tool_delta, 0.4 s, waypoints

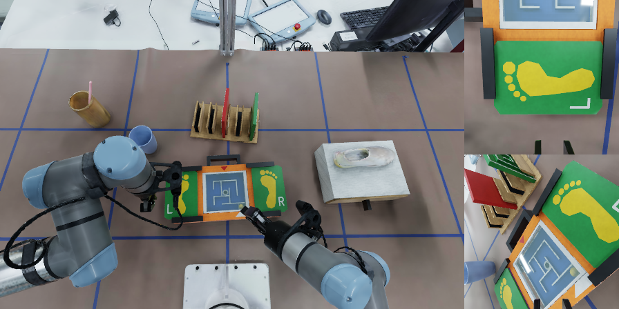R 58 665 70, -50 72 49, 52 70 -49, 28. L -223 693 135, -10 99 -1, 7 0 -100, 28. Camera 820, 2 94 35, 100 -2 0

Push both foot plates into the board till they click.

R525512520483499444501 L500500500500500500499
